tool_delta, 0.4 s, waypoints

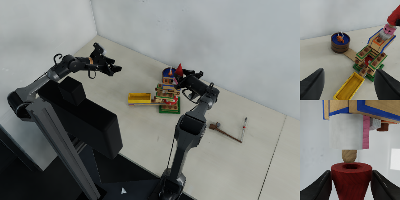R 144 898 853, -54 22 81, -83 0 -55, 46. L -169 828 845, 73 51 46, 57 -8 -82, 58. Camera 1176, -1 79 61, 100 1 0

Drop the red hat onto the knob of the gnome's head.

R507497499501500500454 L500500500500500500501
